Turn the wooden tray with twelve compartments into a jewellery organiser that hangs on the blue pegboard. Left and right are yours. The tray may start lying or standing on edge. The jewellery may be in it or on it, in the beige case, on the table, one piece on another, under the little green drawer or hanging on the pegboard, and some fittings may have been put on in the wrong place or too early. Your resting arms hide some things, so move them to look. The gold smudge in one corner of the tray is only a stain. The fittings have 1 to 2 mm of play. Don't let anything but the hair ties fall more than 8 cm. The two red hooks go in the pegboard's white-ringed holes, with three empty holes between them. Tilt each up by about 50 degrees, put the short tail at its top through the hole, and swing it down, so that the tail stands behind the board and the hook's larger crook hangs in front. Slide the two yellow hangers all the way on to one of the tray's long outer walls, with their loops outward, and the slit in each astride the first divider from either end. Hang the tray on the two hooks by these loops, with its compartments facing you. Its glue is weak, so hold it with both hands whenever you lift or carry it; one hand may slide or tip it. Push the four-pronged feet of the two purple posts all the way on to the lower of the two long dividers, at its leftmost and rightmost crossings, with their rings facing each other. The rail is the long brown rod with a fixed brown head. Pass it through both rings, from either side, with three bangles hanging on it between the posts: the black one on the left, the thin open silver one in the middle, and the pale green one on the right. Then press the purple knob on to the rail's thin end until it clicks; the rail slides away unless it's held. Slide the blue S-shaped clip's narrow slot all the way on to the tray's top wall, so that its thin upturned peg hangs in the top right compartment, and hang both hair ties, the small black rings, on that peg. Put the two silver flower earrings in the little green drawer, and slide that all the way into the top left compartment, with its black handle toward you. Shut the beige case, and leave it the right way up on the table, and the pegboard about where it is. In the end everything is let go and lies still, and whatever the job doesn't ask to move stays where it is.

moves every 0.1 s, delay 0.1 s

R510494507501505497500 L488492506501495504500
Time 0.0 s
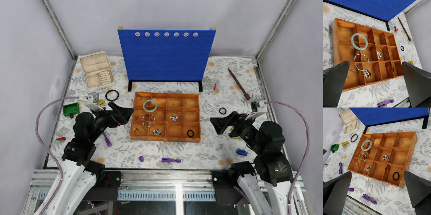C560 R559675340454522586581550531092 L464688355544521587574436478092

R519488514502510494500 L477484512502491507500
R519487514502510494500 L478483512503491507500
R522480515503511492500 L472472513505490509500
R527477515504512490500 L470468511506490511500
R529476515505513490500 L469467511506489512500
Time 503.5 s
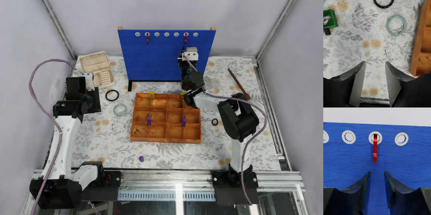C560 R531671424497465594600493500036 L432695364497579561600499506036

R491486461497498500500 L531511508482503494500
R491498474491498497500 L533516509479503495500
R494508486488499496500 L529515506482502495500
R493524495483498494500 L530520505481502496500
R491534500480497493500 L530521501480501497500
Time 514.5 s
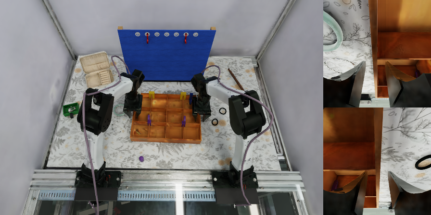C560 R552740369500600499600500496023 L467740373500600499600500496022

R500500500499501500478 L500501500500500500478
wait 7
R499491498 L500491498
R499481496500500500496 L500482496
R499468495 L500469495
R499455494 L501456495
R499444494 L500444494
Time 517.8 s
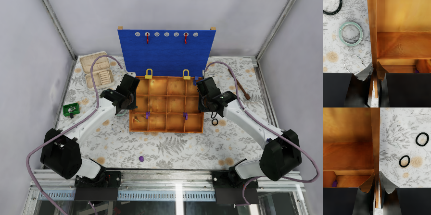C560 R552710373501577564600500498005 L467708375501576564600500498005

R499455535536501500496 L499454533536500499496
R499454536537501500496 L499453533536500499496
R499452536537501499496 L499451534537500499496
R499451536537501500496 L499450535537500500496
R500450537538501500496 L500449535537500499496
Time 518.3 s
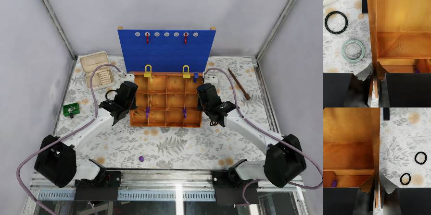C560 R551709379501559580600500499005 L466708381501559581600501499005

R500449537538501500496 L500448535537500499496
R500448537538501500496 L500448535538500499496
R499447539539501499496 L500448537538499499496
R498449541539501499496 L499449538538499499496
R498453545538501500496 L500452543537499500496
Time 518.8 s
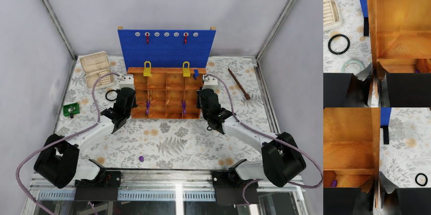C560 R551708388500537593600500500005 L466707388501537593600501499005

R499453547538501500496 L501453546537500499496
R500450548535501500496 L501451549534500499496
R500447546532500500496 L501449547531500499496
R500444539528500500496 L501446540528501499496
R499444535525500500496 L502445535525501499496
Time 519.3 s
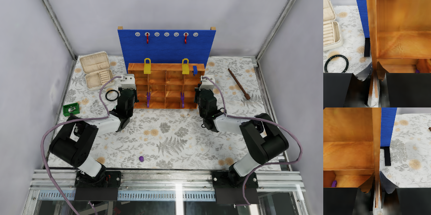C560 R551713401500521598600500500005 L466712401500521598600501500005

R498443532523500500496 L502444533523501499496
R498446529521500500496 L502445530521501500496
R499449525520500500496 L503449527520501500496
R498451522519500501496 L502450524519501500496
R498452521518500501496 L502451522518501500496
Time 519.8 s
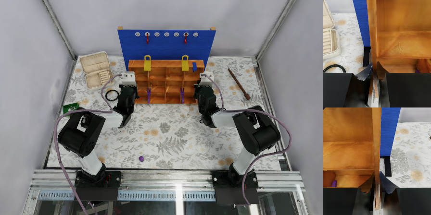C560 R551713407500516599600499500005 L466712407500516599600500500005

R498452521518500501496 L502451522518501500496
R498453521518500500496 L502452522517501500496
R498454520517500500496 L502453522517501500496
R498454517517500500496 L502453519517501500496
R498454514516500500496 L502453516516501500496
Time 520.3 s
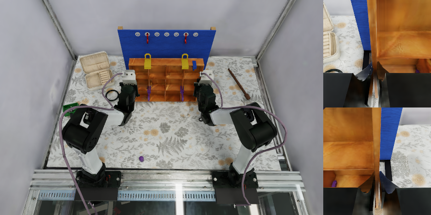C560 R551713410500515599600500500005 L466712410500515599600501500005

R498454513516500500496 L502453514516501500496
R498454512516500500496 L502453514516501500496
R498454512516500500496 L502453514516501500496
R498454512516500500496 L502453514516501500496
R498454512516500500496 L502453514516501500496
R498454512516500500496 L502453514516501500496
R498456511515500500496 L502455512515501500496
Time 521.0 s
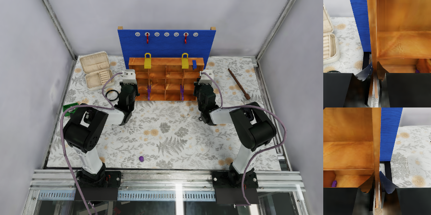C560 R551711411500512599600500500005 L466710411500512599600501500005

R498462508513500500496 L502462509513501500496
R498472504510500500496 L502472504510501500496
R498480501508500500496 L500479502507500499496
R498482500507500500496 L500481501507500500496
R498482500507500500496 L500481501506500500496
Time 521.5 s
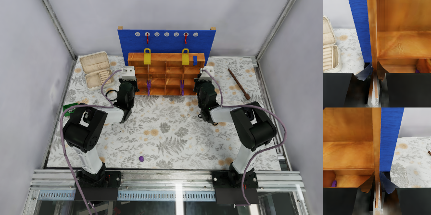C560 R551706413500506600600500500005 L466705413500506600600501500005

R499483500506500500496 L500482501506500500496
R499483500506500500496 L500482501506500500496
R499483500506500500496 L500482501506500500496
R498483500506500500496 L500482501506500500496
R498483500506500500496 L500482501506500500496
R498483500506500500496 L500482501506500499496
R499483500506500500496 L500483501506500499496
R499484500506500500496 L500484501506500500496
R499485500505500500496 L500485501505500500496
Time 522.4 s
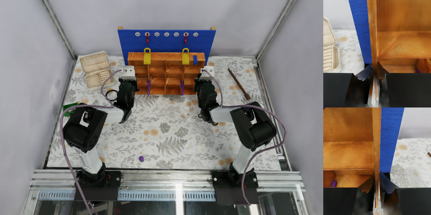C560 R551705414500505600600500500005 L466704414500505600600501500005

R499487500505500500496 L500487500504500499496
R499488500504500500496 L500488500504500499496
R500489500504500500496 L500488500504500499496
R500489503504500500496 L500489503504500499496
R500491505504500500496 L500490506504500499496
R499491506504500500496 L501491507504500499496
R499493507504500500496 L502493508504501499496
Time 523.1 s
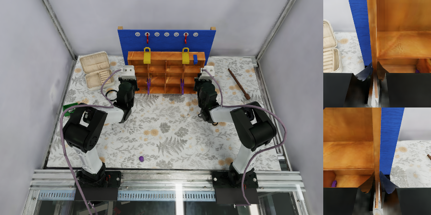C560 R551703414501503600600500499005 L466702414500503600600501500005

R499496508503500500496 L502497508503501499496
R500497506 L501498507
R500497504 L502497504
R500496502 L502496503
R500495501 L502496502
